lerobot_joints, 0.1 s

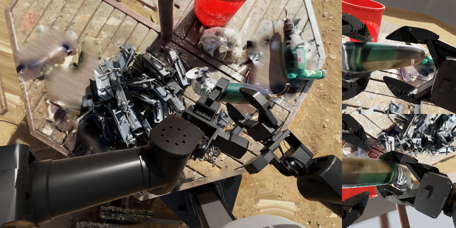R joints 31 -34 24 -126 60 13 0, 370 -108 232, 88 39 -26, 34 -15 93, 91. L joints 94 147 56 -122 19 34 12, 394 -85 226, 41 -69 -60, -61 28 -74, 62. Camera 343 116 752, 3 -4 -100, -24 -97 3
{"right_j1.pos": 31.2, "right_j2.pos": -33.9, "right_j3.pos": 23.7, "right_j4.pos": -125.6, "right_j5.pos": 60.0, "right_j6.pos": 12.9, "right_j7.pos": 0.0, "right_grip.pos": 99, "left_j1.pos": 94.3, "left_j2.pos": 146.6, "left_j3.pos": 56.3, "left_j4.pos": -122.2, "left_j5.pos": 18.7, "left_j6.pos": 34.1, "left_j7.pos": 12.0, "left_grip.pos": 68}

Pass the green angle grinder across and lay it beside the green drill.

{"right_j1.pos": 29.8, "right_j2.pos": -33.0, "right_j3.pos": 24.4, "right_j4.pos": -124.2, "right_j5.pos": 60.4, "right_j6.pos": 12.7, "right_j7.pos": -0.2, "right_grip.pos": 94, "left_j1.pos": 94.3, "left_j2.pos": 146.6, "left_j3.pos": 56.3, "left_j4.pos": -122.2, "left_j5.pos": 18.7, "left_j6.pos": 34.1, "left_j7.pos": 12.0, "left_grip.pos": 23}
